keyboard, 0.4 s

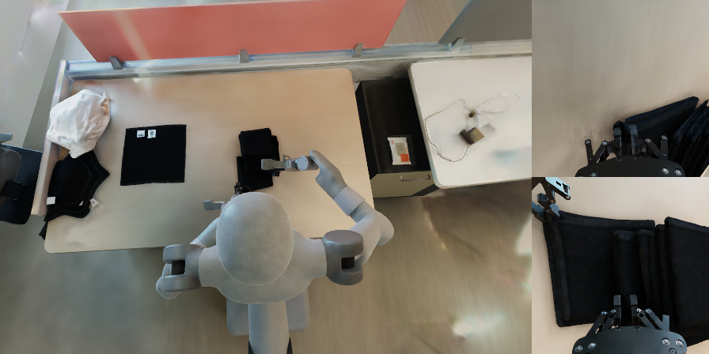R -1 1246 453, -66 73 19, -5 -30 95, 12. L -130 1269 344, -1 86 51, -21 -50 84, 12. Camera 1291, -1 95 31, 100 1 0

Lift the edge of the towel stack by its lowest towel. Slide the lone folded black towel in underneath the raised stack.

R> s1 x12 L> d1 w24 q1 x12
